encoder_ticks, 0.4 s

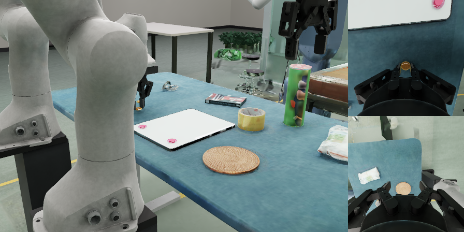R joints -9 -31 -18 -143 -10 114 26, 344 -441 329, 1 -1 -100, -100 2 -1, 85. L joints 2 9 0 -159 0 168 48, 380 262 31, 0 0 -100, -100 3 0, 26. Camera -265 -823 449, 56 75 -35, 80 -60 0
1951,1692,1848,421,1932,3340,2343,85,2071,2151,2045,240,2049,3956,2596,26

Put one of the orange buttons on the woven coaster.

1951,1692,1848,421,1932,3340,2343,85,2018,2047,1999,231,2046,3860,2499,0
